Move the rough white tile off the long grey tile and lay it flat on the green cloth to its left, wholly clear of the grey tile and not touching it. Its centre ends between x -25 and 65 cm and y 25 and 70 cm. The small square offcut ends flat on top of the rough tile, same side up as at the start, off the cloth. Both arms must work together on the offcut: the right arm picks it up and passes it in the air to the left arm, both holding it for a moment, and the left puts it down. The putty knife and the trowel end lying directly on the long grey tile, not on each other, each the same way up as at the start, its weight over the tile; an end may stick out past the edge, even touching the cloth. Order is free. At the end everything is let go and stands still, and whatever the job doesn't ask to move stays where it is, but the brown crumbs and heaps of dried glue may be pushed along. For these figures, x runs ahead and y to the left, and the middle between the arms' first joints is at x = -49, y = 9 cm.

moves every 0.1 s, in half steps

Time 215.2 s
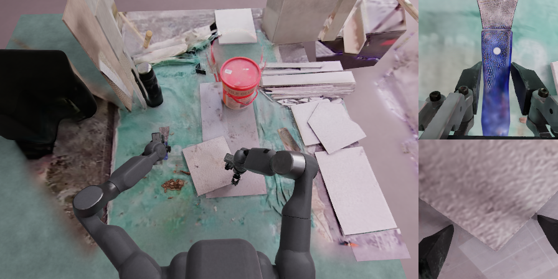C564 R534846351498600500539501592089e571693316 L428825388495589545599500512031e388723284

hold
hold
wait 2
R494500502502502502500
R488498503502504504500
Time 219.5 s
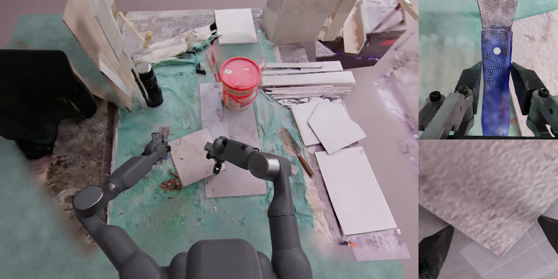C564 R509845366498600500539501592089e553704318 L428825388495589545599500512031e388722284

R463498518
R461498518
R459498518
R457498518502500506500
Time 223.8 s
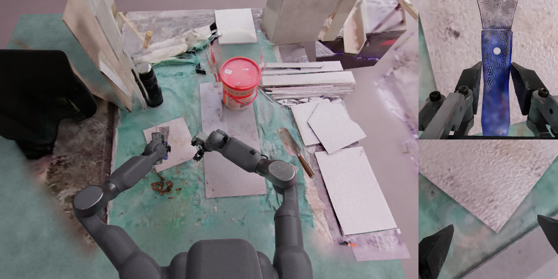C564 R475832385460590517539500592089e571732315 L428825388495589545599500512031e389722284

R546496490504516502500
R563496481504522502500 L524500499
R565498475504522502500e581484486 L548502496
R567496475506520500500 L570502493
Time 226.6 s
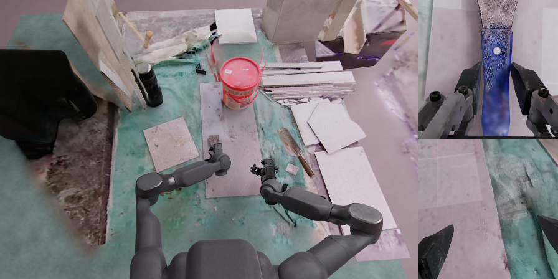C564 R569826367505574567600493500089e634728274 L503840382495589546599500512031e433745306

R569514479504524502500 L500508496500500498522
R567514479504524502500 L498502498500500500520
R567514479504524502500 L498504498500500500508
R567518479504522502500 L500478492
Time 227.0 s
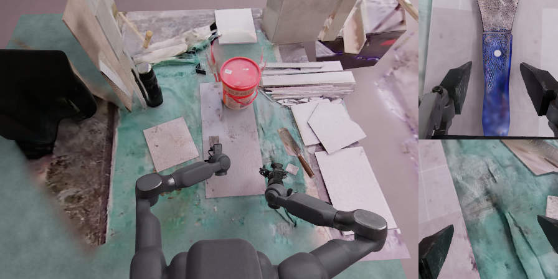C564 R584828363516571569598496481089e637729268 L503841381495589546599499512052e432745305

R569520479504522500500 L501452486
R567522481504522500500 L505428484502512498500
R561522483504522500500 L505422484506524498500
R547518486502516500500e505512482 L503444486506520500500
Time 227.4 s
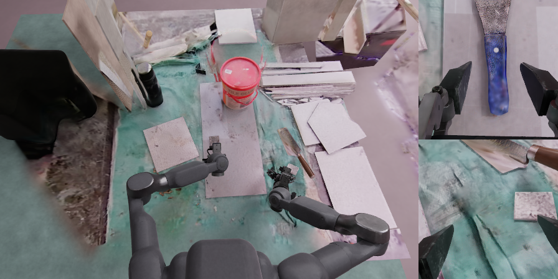C564 R596831361526569568594498466089e639730265 L503828379499588548600499504052e425741305

R549520486502516502500e505512480 L507452484506524500500e460486490
R553518486502518502500 L505458480506528500500e457488486
R545518486500514500500 L501466486504520498500
R535514490502512500500 L505470488504518498500
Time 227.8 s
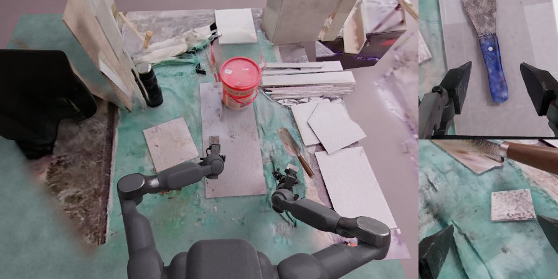C564 R604834359532568567590500457089e639731262 L504821376507586550599498488052e418738303

R535512490502512500500 L502470490506518500500
R533512489500510500500 L498472490504516500500
R526510493500508500500 L502478490502514500500
R518508495502506500500 L498484496504510500500
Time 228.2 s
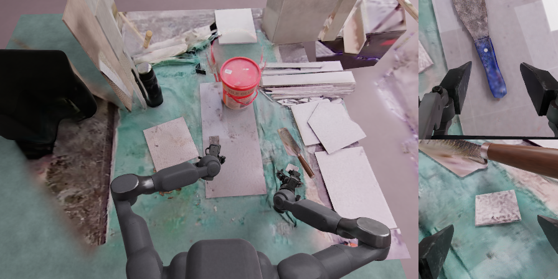C564 R609836358535567565588500452089e640731261 L504817374512585551598499479052e414735302

R510506496 L498486496504508500500
R504504496 L498488492502510500500
L500484494502510500500e486472499
L498484494502510500500e488470501
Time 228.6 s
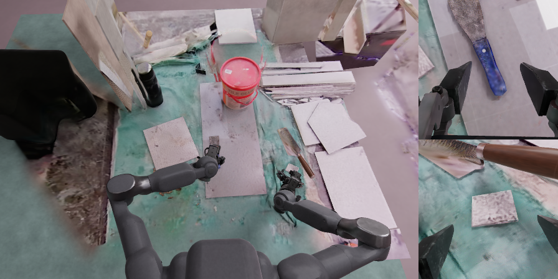C564 R610836357536567565587501451089e640731261 L504814373516584552596499472052e411732301

L498486496502508500500
L496494498
hold
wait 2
R509516518500498500500
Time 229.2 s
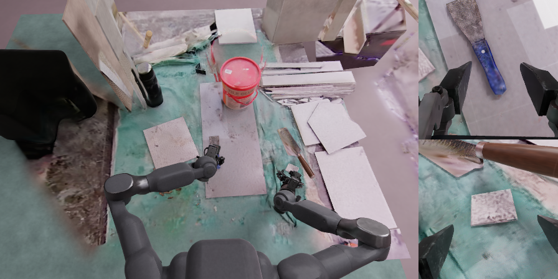C564 R611837358536567565587501451089e639732261 L504813373518584552595499469052e410729301

R518532537498496500500
R522544535
R517548529
R507538514
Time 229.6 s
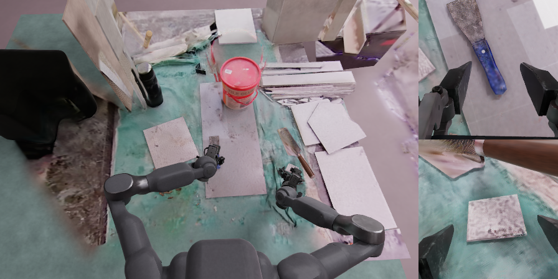C564 R614844364535567566588500452089e637735264 L504813373518584552595499469052e410729301

R502526502
R498512498500498500460
R496508498500498500460
R498504498500500500460
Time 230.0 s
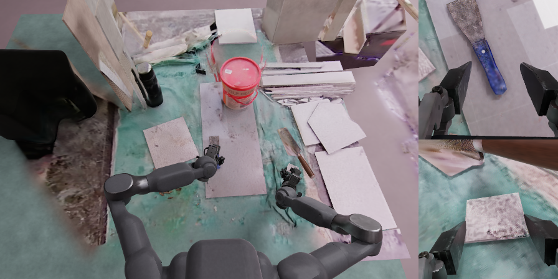C564 R615846365535566566588500453064e637736265 L504813373518584552595499469052e410729301

R496506496498500500460
R496506496498500500460
R496506496498500502460
R486484491
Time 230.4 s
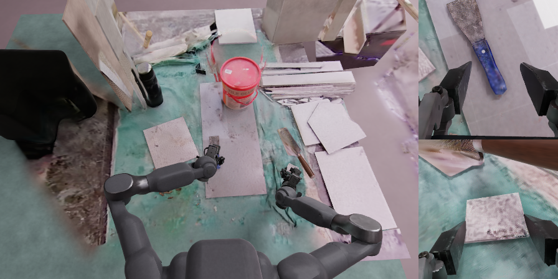C564 R614845364535567566588500452064e637736265 L504813373518584552595499469052e410729301

R475460487
R462444488
R458438494
R472460501e504498490
